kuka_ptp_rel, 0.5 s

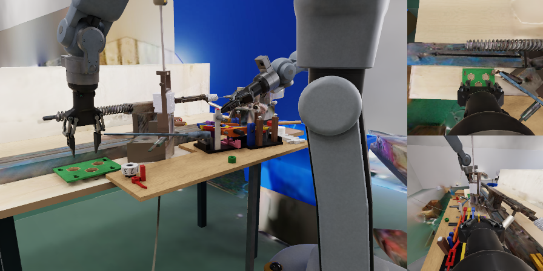R joints -64 32 -14 116 33 -4 -7, 352 -43 124, 50 74 -45, 83 -56 -1, 7. L joints 135 62 -42 -68 -126 25 15, 571 356 61, 16 -6 -98, -38 -93 0, 57. Camera -71 926 307, 44 -86 -25, -89 -45 0

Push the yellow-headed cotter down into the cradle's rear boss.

R: PTP_REL {A1 0.13, A2 1.23, A3 -0.70, A4 -2.05, A5 -1.04, A6 1.02, A7 -0.44}
R: GRIP(0.0)
L: GRIP(57.4)
